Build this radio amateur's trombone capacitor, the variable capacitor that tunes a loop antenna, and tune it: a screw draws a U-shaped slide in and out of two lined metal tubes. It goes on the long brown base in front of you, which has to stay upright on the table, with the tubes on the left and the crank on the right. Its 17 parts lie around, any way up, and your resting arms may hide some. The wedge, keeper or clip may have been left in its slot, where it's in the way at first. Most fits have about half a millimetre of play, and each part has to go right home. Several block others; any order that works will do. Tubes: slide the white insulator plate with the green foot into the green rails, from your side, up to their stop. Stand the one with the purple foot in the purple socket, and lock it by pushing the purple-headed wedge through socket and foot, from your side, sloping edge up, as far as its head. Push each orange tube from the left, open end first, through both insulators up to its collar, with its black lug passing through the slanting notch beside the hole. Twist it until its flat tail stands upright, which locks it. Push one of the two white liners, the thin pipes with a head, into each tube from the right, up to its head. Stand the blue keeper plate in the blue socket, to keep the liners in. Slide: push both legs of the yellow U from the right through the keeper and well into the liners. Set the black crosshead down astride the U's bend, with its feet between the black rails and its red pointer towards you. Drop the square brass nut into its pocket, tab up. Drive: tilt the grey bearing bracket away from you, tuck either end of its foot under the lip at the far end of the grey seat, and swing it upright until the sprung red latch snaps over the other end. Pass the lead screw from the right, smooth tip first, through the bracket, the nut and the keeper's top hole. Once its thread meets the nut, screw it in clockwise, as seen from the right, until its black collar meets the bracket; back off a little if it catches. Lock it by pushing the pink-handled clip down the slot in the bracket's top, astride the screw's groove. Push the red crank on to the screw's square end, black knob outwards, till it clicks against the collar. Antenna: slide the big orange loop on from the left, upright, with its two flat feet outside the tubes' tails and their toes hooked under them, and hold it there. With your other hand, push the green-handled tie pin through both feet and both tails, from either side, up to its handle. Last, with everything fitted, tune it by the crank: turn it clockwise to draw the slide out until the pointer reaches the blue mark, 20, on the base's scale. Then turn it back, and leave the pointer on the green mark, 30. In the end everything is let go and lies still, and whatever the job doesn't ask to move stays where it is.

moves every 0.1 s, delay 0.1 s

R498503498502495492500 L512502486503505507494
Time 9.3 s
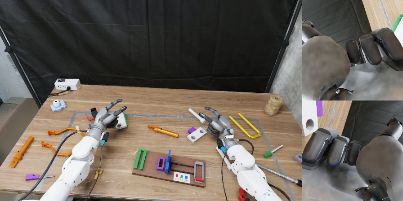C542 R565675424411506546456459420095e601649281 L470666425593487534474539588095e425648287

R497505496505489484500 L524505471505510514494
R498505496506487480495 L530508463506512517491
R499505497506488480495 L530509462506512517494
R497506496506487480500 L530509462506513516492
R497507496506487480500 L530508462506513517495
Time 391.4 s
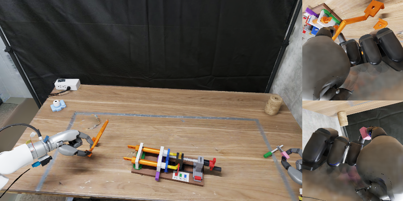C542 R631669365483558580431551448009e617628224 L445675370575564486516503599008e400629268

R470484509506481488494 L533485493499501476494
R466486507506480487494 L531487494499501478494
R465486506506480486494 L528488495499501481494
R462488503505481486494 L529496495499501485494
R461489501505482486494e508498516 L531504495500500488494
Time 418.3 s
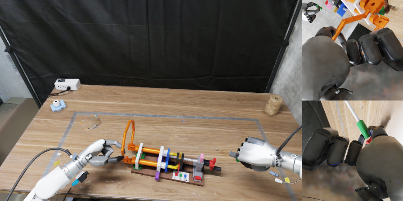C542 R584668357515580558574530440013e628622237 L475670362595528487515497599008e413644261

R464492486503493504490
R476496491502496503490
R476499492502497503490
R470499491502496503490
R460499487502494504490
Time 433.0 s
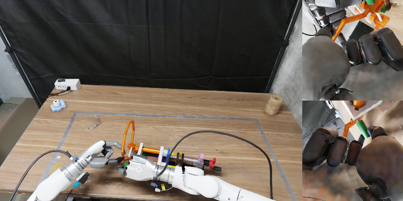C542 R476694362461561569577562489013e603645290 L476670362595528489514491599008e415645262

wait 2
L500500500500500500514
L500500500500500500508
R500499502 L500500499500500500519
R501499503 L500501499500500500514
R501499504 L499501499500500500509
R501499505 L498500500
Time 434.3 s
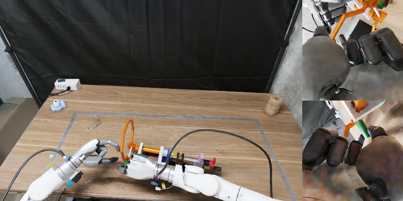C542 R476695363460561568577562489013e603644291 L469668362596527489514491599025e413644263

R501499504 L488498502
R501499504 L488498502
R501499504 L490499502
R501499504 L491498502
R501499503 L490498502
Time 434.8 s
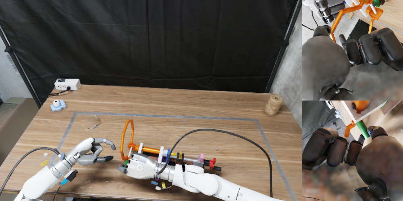C542 R476694363460561568577562489013e603644291 L465667362596527489514491599025e411643264

R501499503 L490499502
R501499503 L491499502
R501499503 L494499502
R501499503 L497500501
R501499503 L498501501
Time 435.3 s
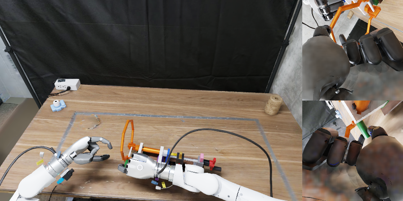C542 R477694364460561568577562489013e603644292 L462666363596527489514491599025e410642265

R501499502 L498501501
L498501501
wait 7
R500499501
R500499500
R500500500500500500514
hold
R500500500500500500515
R499502497500500500506
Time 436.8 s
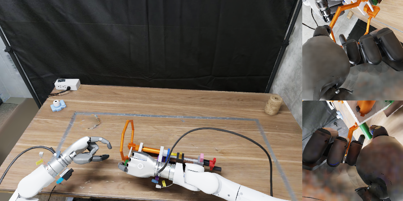C542 R477693366461561569577563489022e603644292 L461666363595528489514491599025e410642265

R499503493
R500503493
R505495485
R510488478
R518481477497500501500
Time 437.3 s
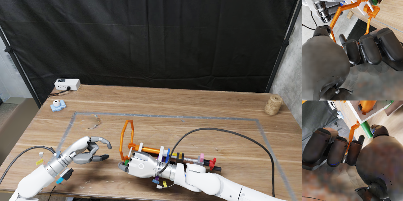C542 R479691362461560569577563489024e607642289 L461666363595528489514491599025e410642265

R524477480495501503500
R536474492492504505500
R544472499489506507500
R549472506489507508500
R549473506489507508500
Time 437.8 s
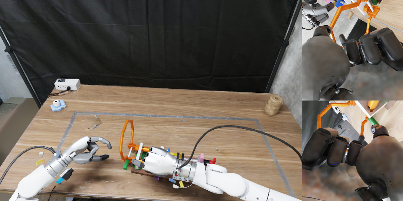C542 R497676360459566563568568473024e622632282 L461666363595528489514491599025e410642265

R551479505488507507500
R552483505487507507500
R554490506486508508500
R554494505486508508500
R556501505486508508500
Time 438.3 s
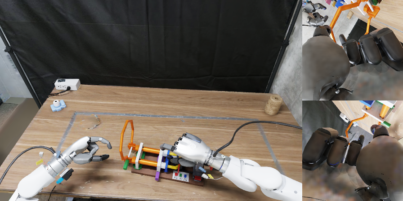C542 R522666364455572554550570449024e634616276 L461666363595528489514491599025e410642265

R558505506485508508500
R559508506485508508500
R559507507485508509500e507480491
R556507506485509508500e505483491
R554507505484510507500
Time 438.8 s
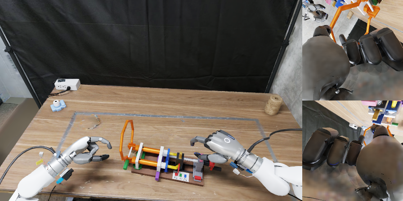C542 R551666368449575543528561426024e639604271 L461666363595528489514491599025e410642265

R547506500483510506500
R543507497483510505500
R535507492482511504509
R530507490480513503509
R524510486479513502509e500503455
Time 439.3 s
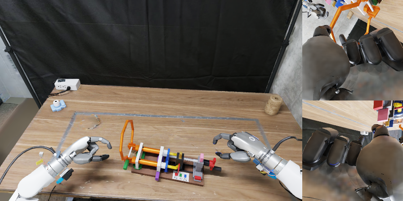C542 R569668368448580531509541409032e639600262 L461666363595528489514491599025e410642265

R524512485478514502505e498511448
R523522485480514502500
R518531488482513502500
R513547487483511501500e494518485
R511555487484510501500e492526489
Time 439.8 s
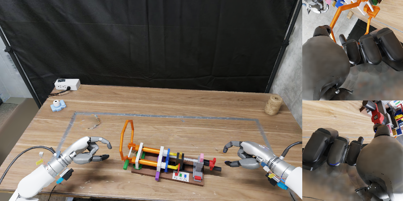C542 R580681363452586515485509401036e638603248 L461666363595528489514491599025e410642265

R504536491490506502500
R499513496496501501500
R497501498
R497502497
R497503496
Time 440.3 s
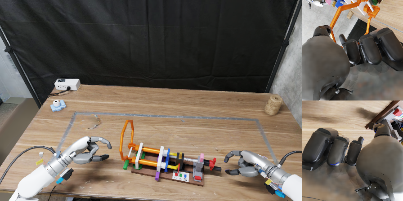C542 R582689362451587510480500402036e636608246 L461666363595528489514491599025e410642265

R497502496
R497503496
R497503496
R497503496
R497502496
R497502496
R498502497
R498502497
R497502497
R498502497
R498502497
R498501497
R498501497
R498501498
R498501498
R498501498
R498501498
R498501498
R498501498
R499501498
R499501498
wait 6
R494504501
R488507502
R489506502e494515496
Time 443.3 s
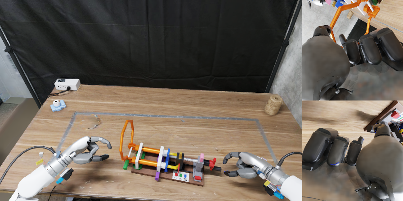C542 R579691361451587509480499402036e636609246 L461666363595528489514491599026e410642265

R491504503e493518494
R492503504
R492503504
R492504502
R495502502
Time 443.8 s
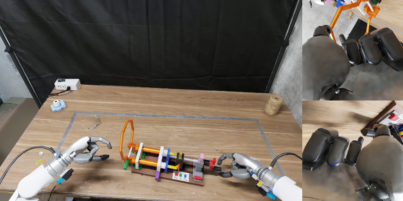C542 R575694362451587509481499402036e634614246 L461666363595528489514491599026e410642265

R495502502e496509497
R495502503e495510497
R494503502
R496501502501501500485
R499500501501500500485
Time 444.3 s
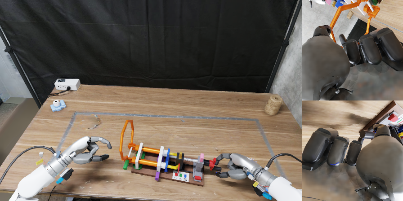C542 R573695362451587510481500402031e633617246 L461666363595528489514491599026e410642265

R500499501500500501494
hold
hold
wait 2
R500500501500500500488
R500500501500500500488
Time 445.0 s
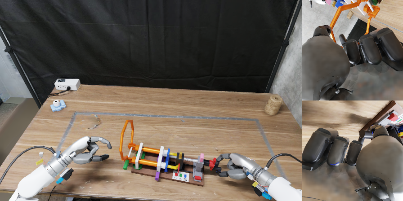C542 R573695363451586510481500402017e633617246 L461666363595528489514491599026e410642265

hold
hold
hold
hold
R500500500500500500489
R500500500500500500489
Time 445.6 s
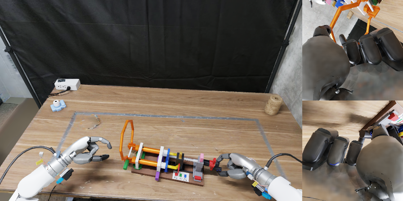C542 R573695363451586510481500402014e633617246 L461666363595528489514491599026e410642265

R500500500500500500489
hold
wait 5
R499498491
R498495483
R497489482
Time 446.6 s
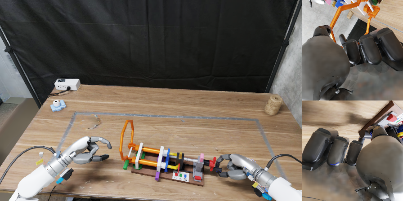C542 R572694361450586509481500402014e633616245 L461666363595528489514491599026e410642265

R498485485
R499481491
R500479496
R501478504
R502479509
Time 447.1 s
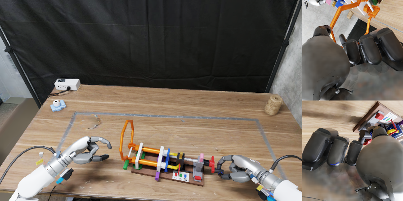C542 R571687356450586509481499402014e634611239 L461666363595528489514491599026e410642265

R503483515
R504487519
R504494522
R505500523
R503508519e498512515
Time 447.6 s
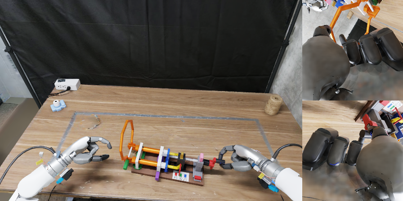C542 R573681364450586510481500402014e635611243 L461666363595528489514491599026e410642265

R503514517e496516513
R501519511
R501522506
R499522498
R498521493
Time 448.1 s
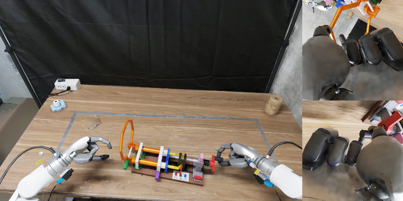C542 R574689369451586510481500402014e634616248 L461666363595528489514491599026e410642265

R497517486
R497514483
R496507479
R495501478
R496494479
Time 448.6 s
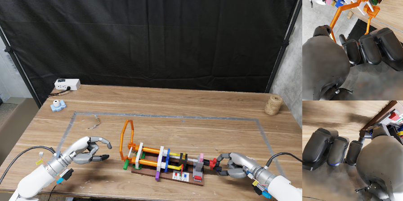C542 R572694361450586509481500402014e633617245 L461666363595528489514491599026e410642265

R498489482
R498484487
R499480491e500492483
R500478498e499494487
R501478504
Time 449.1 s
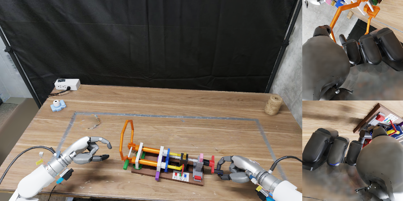C542 R571687356450586509481499402014e633613239 L461666363595528489514491599026e410642265

R502481511
R503484516
R504490520
R505493523
R504503522
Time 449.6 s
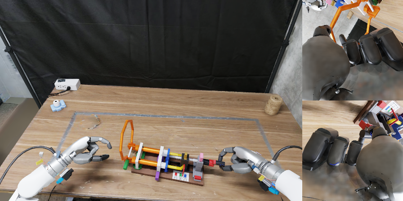C542 R573681363450586510481500402014e634612242 L461666363595528489514491599026e410642265

R503509520
R502516515
R502520510e495516510
R501523502e493517503
R499522497
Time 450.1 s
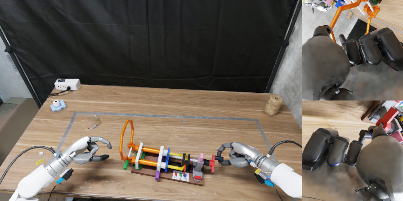C542 R574687369451586510481500402014e634615248 L461666363595528489514491599026e410642265

R498520491
R497517486
R497510490
R497506488
R498502487
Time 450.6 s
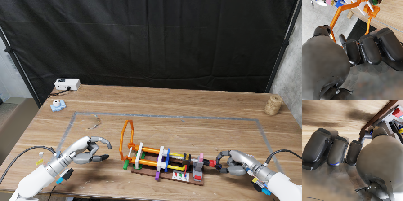C542 R573694365451586510481500402014e632619247 L461666363595528489514491599026e410642265

R497502485
R499501491
R499499493
R499497493
R499497492
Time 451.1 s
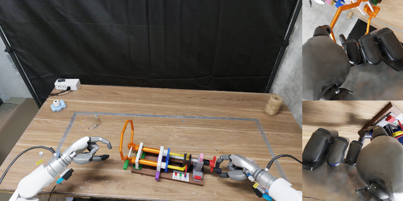C542 R572694360450586509481500402014e632617244 L461666363595528489514491599026e410642265

R499497493
R499497493
R499497494
R499498496
hold
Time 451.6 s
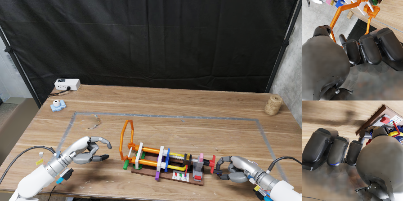C542 R572693358450586510481500402014e633616241 L461666363595528489514491599026e410642265

hold
hold
hold
R501504507
R503508514
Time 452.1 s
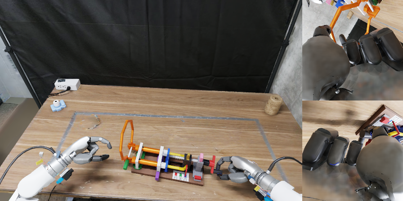C542 R572693358450586510480500402014e632616242 L461666363595528489514491599026e410642265

R504505520
R504500522
R503493521
R503487519
R503482514
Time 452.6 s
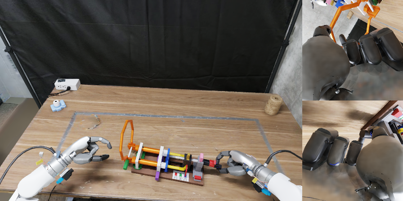C542 R574693367450586509480499402014e633618247 L461666363595528489514491599026e410642265

R502478510
R500476504
R499478497
R498482490
R497485485
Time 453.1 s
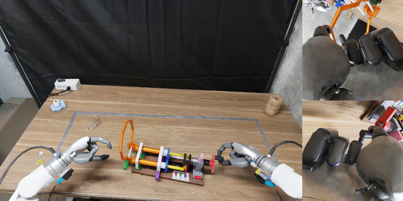C542 R574683368451586510480500402014e634615246 L461666363595528489514491599026e410642265

R496491481e497496478
R497496479
R497503479
R497508480
R498514485
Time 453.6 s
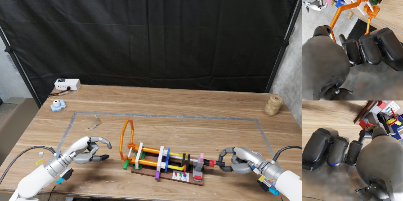C542 R572682358451587510481500402014e633614238 L461666363595528489514491599026e410642265

R498517489
R499520495
R500521499
R501519507
R501518511
